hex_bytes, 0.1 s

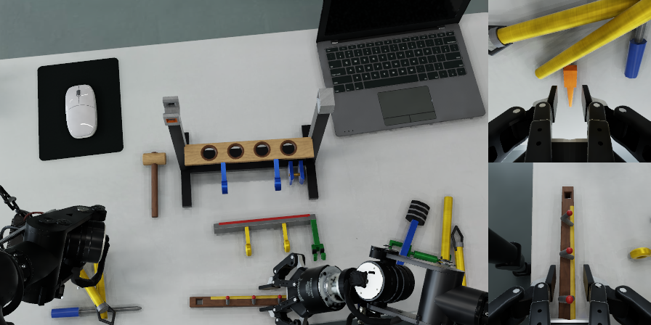R 41 1190 163, -64 77 0, -2 -1 100, 35. L -332 1158 220, -34 94 4, -9 1 -100, 30. Camera 1212, 0 94 33, 100 0 0

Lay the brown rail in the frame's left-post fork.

7FF80281F800800800963800800800800800800A93
